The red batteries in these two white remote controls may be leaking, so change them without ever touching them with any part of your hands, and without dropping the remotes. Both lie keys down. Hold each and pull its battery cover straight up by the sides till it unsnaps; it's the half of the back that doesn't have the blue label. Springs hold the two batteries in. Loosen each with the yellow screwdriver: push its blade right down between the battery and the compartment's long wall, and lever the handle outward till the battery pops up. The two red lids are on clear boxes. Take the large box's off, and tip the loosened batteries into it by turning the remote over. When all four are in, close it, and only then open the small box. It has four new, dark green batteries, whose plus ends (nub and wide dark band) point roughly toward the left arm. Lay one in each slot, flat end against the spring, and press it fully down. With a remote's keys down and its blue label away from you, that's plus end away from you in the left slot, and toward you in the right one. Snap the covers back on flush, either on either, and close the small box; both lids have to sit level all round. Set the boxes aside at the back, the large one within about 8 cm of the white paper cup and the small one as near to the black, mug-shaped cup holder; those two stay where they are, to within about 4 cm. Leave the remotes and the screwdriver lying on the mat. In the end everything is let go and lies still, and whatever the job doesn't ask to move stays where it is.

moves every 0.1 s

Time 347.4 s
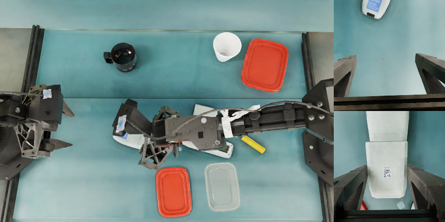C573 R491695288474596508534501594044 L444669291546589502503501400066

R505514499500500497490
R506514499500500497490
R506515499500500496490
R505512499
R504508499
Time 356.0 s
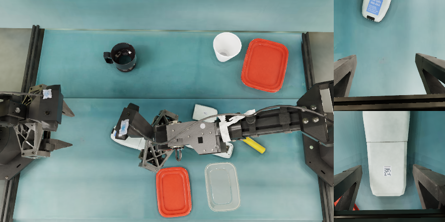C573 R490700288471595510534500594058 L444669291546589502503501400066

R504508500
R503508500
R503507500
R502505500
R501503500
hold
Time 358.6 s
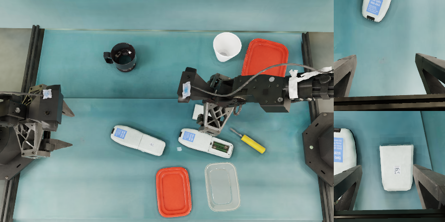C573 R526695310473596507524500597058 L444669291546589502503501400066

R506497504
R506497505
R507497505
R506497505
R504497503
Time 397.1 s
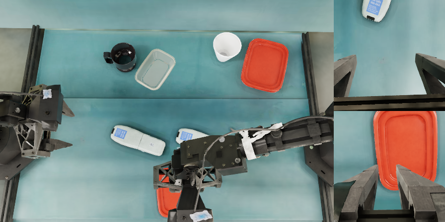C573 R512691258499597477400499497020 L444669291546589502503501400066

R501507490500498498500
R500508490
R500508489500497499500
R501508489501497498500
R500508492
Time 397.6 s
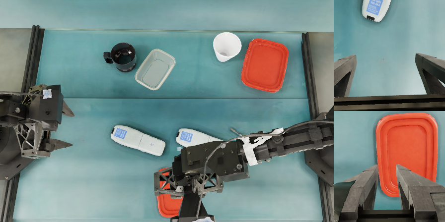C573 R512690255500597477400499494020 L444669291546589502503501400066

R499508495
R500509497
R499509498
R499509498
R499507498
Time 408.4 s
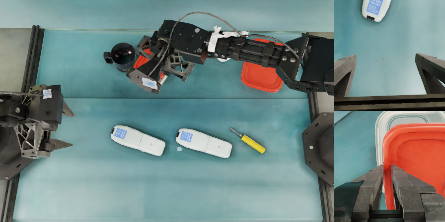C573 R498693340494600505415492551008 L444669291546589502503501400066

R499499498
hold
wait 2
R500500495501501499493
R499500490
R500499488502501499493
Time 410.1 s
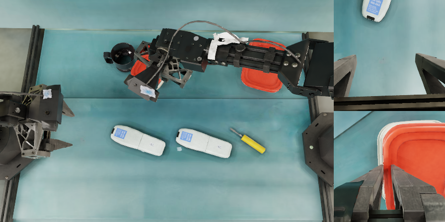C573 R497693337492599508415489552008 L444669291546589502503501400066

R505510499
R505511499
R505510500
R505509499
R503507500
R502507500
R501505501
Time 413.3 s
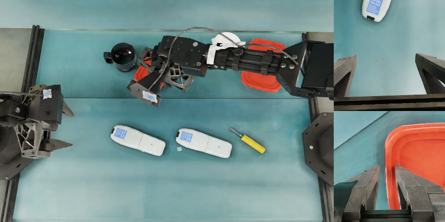C573 R499699335495600507415492553017 L444669291546589502503501400066

R498496499
R497496499
R497496499
R497496500
R498497501
R496486502
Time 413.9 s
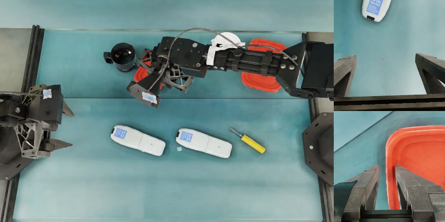C573 R499698335495600507415492552017 L444669291546589502503501400066

R495478504
R496477502
R498480502
R495490507501499507500
R491497513501498513500
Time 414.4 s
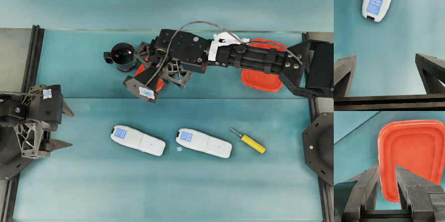C573 R496691335490599508415488552017 L444669291546589502503501400066

R491502517501498515492
R495505518501499513492
R497504518501500511495
R500503511501500507500
R501503509500500506490
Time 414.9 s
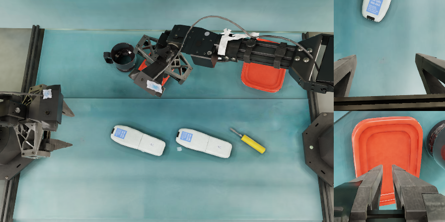C573 R492692340473596510417472549006 L444669291546589502503501400066

R500503509500500506490
R500504511500500506500
R500504512501500506500
R500504512501501506500
R501503508500501504500
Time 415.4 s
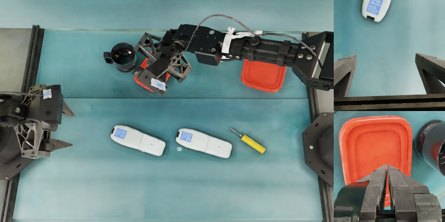C573 R490692342464593510420463547000 L444669291546589502503501400066

R503502506
R505502505
R505502504
R505502505
R503501504
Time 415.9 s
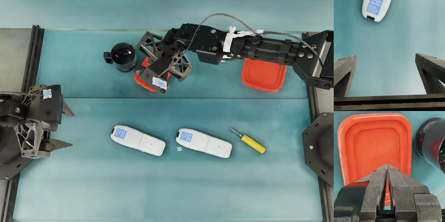C573 R491693343463592510420463548000 L444669291546589502503501400066

R502500502
R502501501
hold
hold
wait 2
R500509500
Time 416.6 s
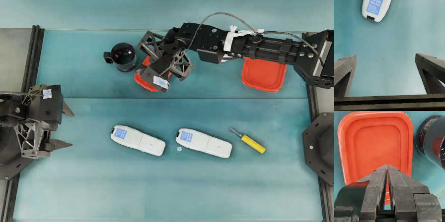C573 R491693344463592510421463548000 L444669291546589502503501400066

R500518499
R502522499
R505524498
R507526498
R509526497
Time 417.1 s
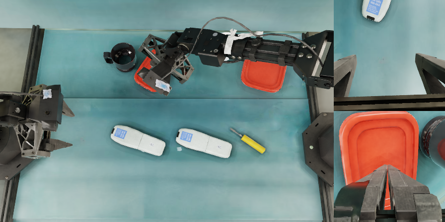C573 R492697344461591511421461548000 L444669291546589502503501400066

R506522497
R504517499
R504515499
R505516498499500497500
R501506499498500497500
R497493500499500497500
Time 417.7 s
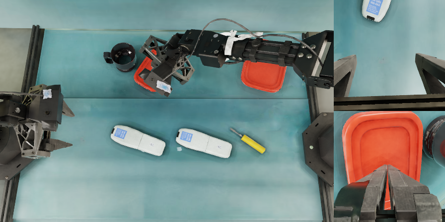C573 R492697344461592511421461548000 L444669291546589502503501400066

R499485499493499492514
R500479497488499489508
R506480492485499486509
R510482491484499485500
R512485486484499485509
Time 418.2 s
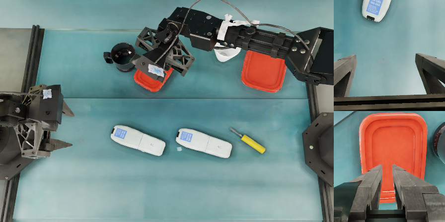C573 R495689340479597493415485551012 L444669291546589502503501400066

R513486485483499486507
R508493490489499491500
R503498496495500496500
hold
R497501499
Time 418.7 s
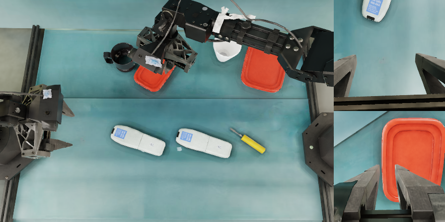C573 R498686337488598481414499551017 L444669291546589502503501400066

R497501500
R497501500
R498501499
hold
hold
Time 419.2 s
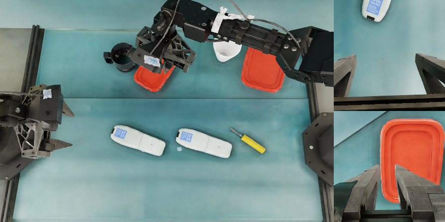C573 R497686338488597481414500551017 L444669291546589502503501400066

hold
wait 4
R500495500
R500490500
R512487494500507498523
R524485489500514496523
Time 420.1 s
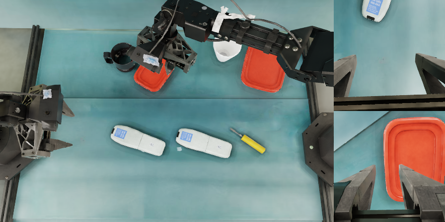C573 R500685336490598480418503556032 L444669291546589502503501400066

R532483484501518496513
R534482483502519496500
R535486481503519496500
R536488479503519496500
R537489479503519497500
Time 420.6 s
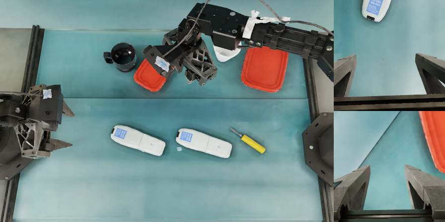C573 R514680329492599485441507580039 L444669291546589502503501400066

R538489480503519498500
R539490481504519499500
R540491480504519499500
R527495486503512500500
R527497486503511501500
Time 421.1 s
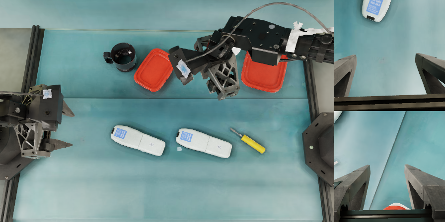C573 R529676322490599492466504594039 L444669291546589502503501400066

R532497485503515501500
R525497488502511501500
R526497486503511502500
R532498484503515502500
R526499487503511502500
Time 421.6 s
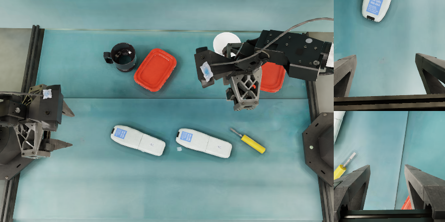C573 R540673316485599498489500599039 L444669291546589502503501400066

R527499487503510503500
R532500485503514505500
R525501488502510504500
R526501487502510505500
R529502486502512507500
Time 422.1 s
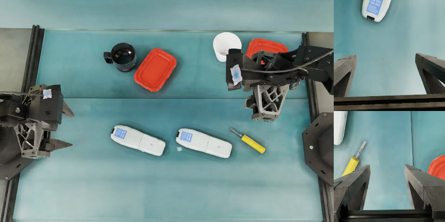C573 R551670311477597505509497600039 L444669291546589502503501400066

R523503489502509505500
R521504490502507506500
R521504491501508506500
R521504491501507506500
R516506493501505504500
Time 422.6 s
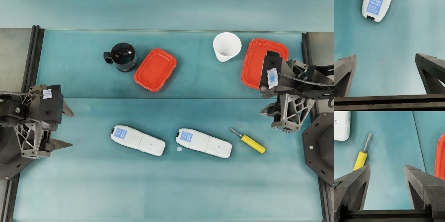C573 R560668306465593510524498597039 L444669291546589502503501400066

R513507494501503503500
R511507495501503503500
R510506496501503503500
R509507497501502503500
R509508496500502502500
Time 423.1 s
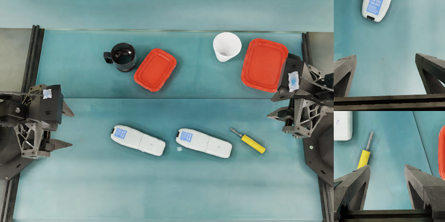C573 R564667304458590514530499595039 L444669291546589502503501400066

R509508497500502502500
R508508496500502501500
R505508498
R503509499
R502509500
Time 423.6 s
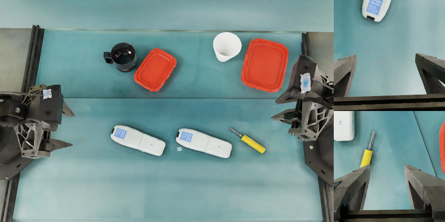C573 R566667303454588515533501595039 L444669291546589502503501400066

R502510500
R502509501
R501509500
R501507501
R501506500
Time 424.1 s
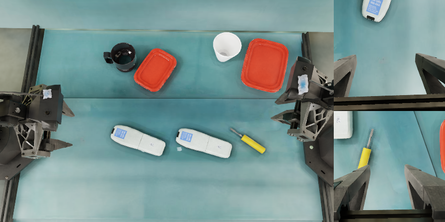C573 R566669303456589515532500595039 L444669291546589502503501400066

R500503500
hold
hold
hold
hold
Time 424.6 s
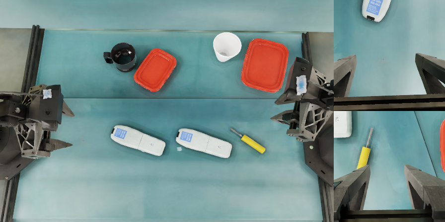C573 R566669303457589515532500595039 L444669291546589502503501400066

hold
hold
hold
hold
hold
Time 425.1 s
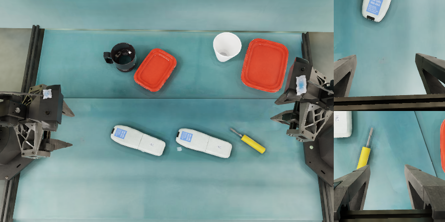C573 R566669303457589515532500595039 L444669291546589502503501400066

hold
hold
hold
hold
hold
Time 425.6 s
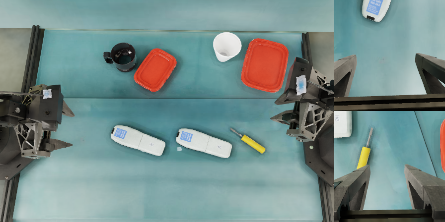C573 R566669303457589515532500595039 L444669291546589502503501400066

done
